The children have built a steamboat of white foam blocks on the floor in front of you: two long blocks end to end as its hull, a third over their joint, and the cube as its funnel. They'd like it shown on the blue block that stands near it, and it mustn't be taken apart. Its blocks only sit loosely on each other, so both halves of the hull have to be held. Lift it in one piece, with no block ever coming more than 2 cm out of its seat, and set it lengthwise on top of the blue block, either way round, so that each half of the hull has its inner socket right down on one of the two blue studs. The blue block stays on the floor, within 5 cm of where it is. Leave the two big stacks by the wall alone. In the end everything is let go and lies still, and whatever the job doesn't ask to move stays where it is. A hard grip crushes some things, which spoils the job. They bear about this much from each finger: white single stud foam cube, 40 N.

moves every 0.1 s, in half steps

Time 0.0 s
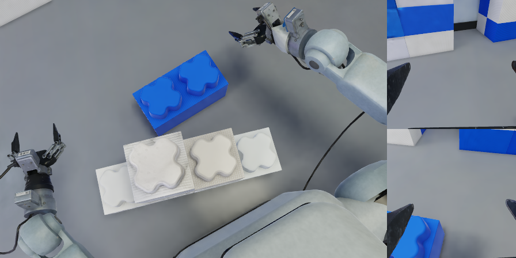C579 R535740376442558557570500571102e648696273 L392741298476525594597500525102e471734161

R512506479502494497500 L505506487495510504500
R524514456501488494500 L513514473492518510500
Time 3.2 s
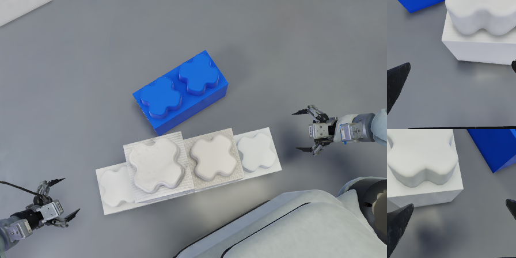C579 R579775298441580512488476596102e665659231 L411778252546577544539527412102e424696146

R515522476500492496500 L504518493495512504500
R509522484499494497500 L503514499496508503500e482484513
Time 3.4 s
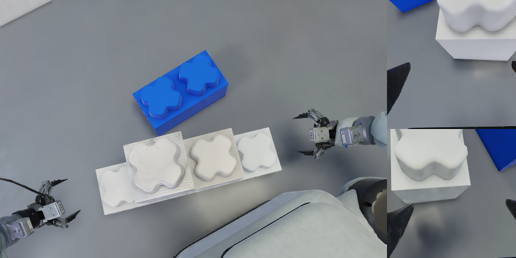C579 R580777296442580511485476596102e665659232 L412780252547578541535527410102e423696148

R507526488501494498500 L502518497495510504500e479480513
R507528488499494497500 L501518494495510504500
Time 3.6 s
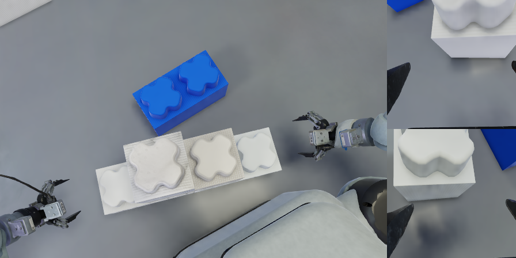C579 R581780295442581510483476596102e665659233 L412782251547580538531526409102e421694149

R506522490499494497500 L501514498497508505500
R503516495 L501512498498506503500
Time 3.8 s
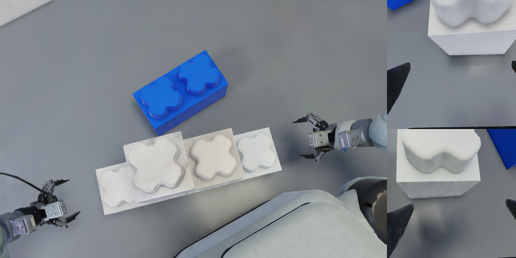C579 R582782294443581509481476595102e665660235 L412783251546581537529525408102e421695150

R503514495501496498500 L503510499497506501500
R503514495 L501510498496506503500e485486510
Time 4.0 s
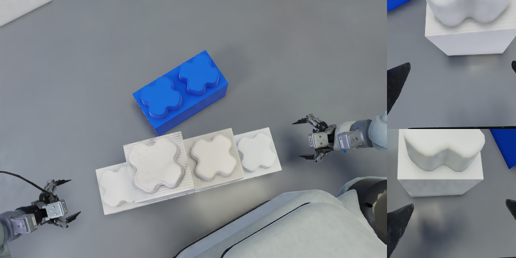C579 R582783294443582508479476595102e665660235 L412784251547581535527524407102e420695151

R501514494501496498500 L501510498498506503500e483482509
R501514494 L502510497498506503500
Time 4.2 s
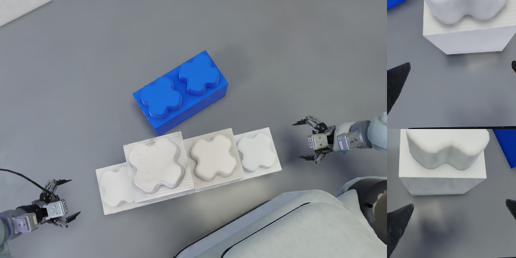C579 R582785293444582508478476595102e665660236 L412785251546582533524524406102e419693152

R501508498 L503506499
hold
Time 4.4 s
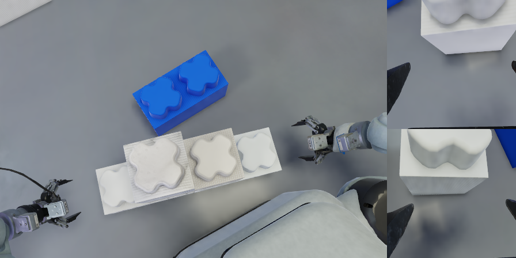C579 R582785293444582508478476595102e665660237 L412785251546583532524524406102e419693152

hold
hold
hold
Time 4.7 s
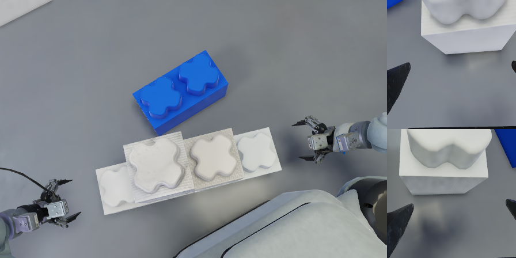C579 R582785293444582508478476595102e665661237 L412785251546583533523524406102e419693152

R498524499500498500460 L504524500498500499460
R498546499500498500460 L506546501499500497460
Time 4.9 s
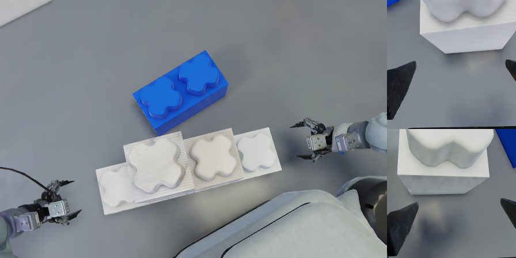C579 R582788293443582507477476594083e665662239 L412788251546583532523524406082e419695153

R499562497498498499467 L513564501501500498469
R497570496498500499486 L511570501500500500488
